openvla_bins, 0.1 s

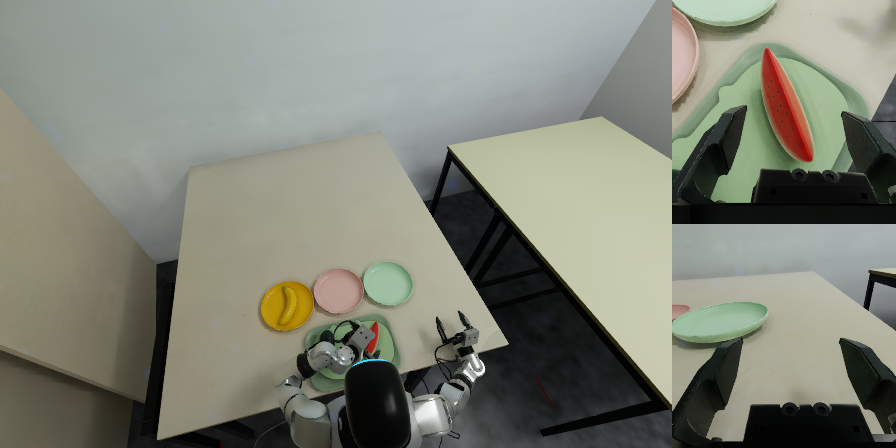R 397 326 1054, -27 -80 54, 96 -18 21, 82. L 105 382 974, 56 0 83, 70 54 -47, 81. Camera 1091, -3 -65 -76

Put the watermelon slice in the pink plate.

128 128 128 128 128 128 255 128 129 129 128 127 127 254
